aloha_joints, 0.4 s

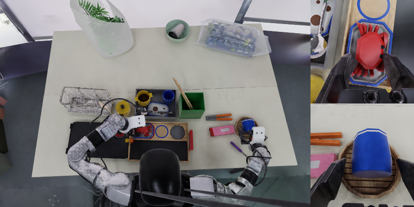R joints 2 -46 -35 22 22 20 43, 257 -427 34, 85 -6 -52, -2 -100 7, 76. L joints -66 68 -60 -15 -42 40 -48, 263 77 67, 4 -53 -85, -100 -9 1, 45. Camera -26 20 1103, 37 -1 -93, -3 -100 0
[-1.158, 1.190, -1.050, -0.269, -0.737, 0.691, -0.845, 0.55, 0.037, -0.803, -0.615, 0.386, 0.391, 0.343, 0.743, 0.93]

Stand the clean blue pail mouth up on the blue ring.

[-1.160, 1.190, -1.050, -0.262, -0.731, 0.671, -0.857, 0.54, 0.031, -0.805, -0.615, 0.396, 0.391, 0.342, 0.748, 0.17]
